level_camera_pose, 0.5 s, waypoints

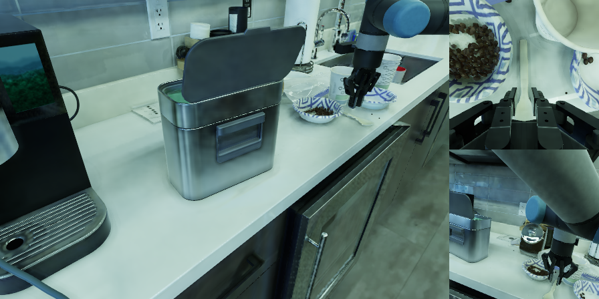R 395 348 816, 0 100 0, 88 0 48, 20. Camera 405, 0 54 84, 100 0 0
R599587454500600500588500548020

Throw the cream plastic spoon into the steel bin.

R599596454500600500586500551019
